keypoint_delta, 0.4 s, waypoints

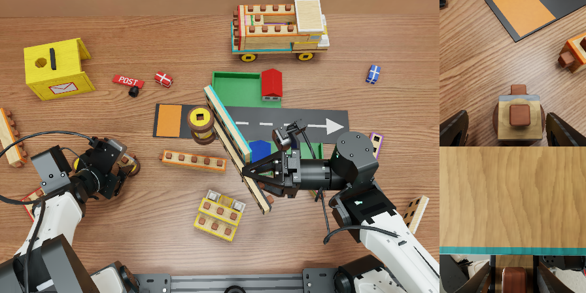R 57 657 183, -100 8 3, 8 100 -5, 31. L -235 849 267, 39 68 62, 83 4 -56, 61. Camera 908, 1 94 34, 100 -1 0

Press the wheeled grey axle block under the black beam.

R500500502502512496499486498 L509516500504503491495510494
